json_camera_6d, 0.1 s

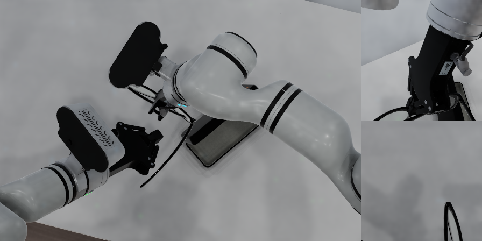R -32 -40 936, -25 6 97, 53 -83 18, 4. L -41 27 892, 59 -28 76, 62 76 -20, 0. Camera 1034, 0 -29 -96
{"right": {"position": [-0.032, -0.040, 0.936], "rotation": [-0.814, -0.554, -0.175, 0.526, -0.831, 0.183], "gripper": 0.004}, "left": {"position": [-0.041, 0.027, 0.892], "rotation": [0.521, -0.586, -0.621, 0.616, 0.762, -0.202], "gripper": 0.000}}

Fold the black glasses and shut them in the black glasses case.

{"right": {"position": [-0.032, -0.040, 0.936], "rotation": [-0.814, -0.554, -0.175, 0.526, -0.831, 0.183], "gripper": 0.000}, "left": {"position": [-0.022, 0.057, 0.885], "rotation": [0.517, -0.594, -0.616, 0.620, 0.756, -0.209], "gripper": 0.000}}
